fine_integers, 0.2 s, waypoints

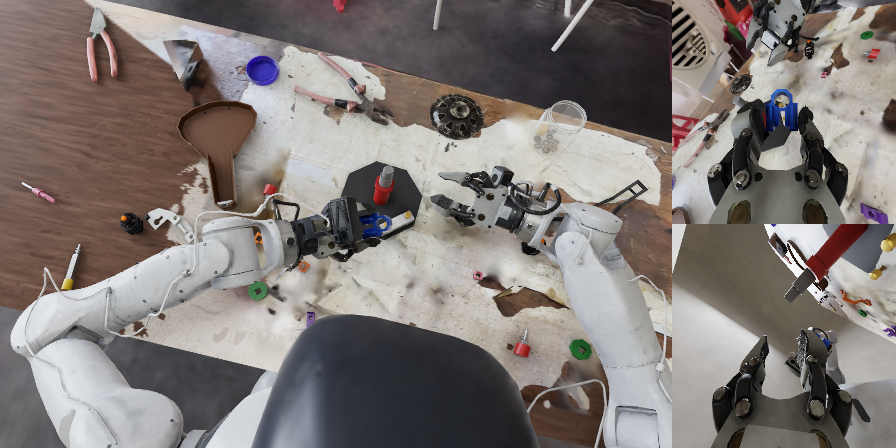R 493 -89 192, 26 95 -17, -72 7 -69, 41. L 397 18 181, 48 -82 -32, -87 -40 -29, 44. Camera 159 27 868, 31 7 -95, 22 -98 0
49267,-8920,19236,-15195,8839,3868,4114,39694,1819,18051,17659,-14120,15121,4402

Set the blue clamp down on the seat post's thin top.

49279,-8893,19233,-15275,8891,3792,4220,41384,1607,18696,19355,-12992,14677,0
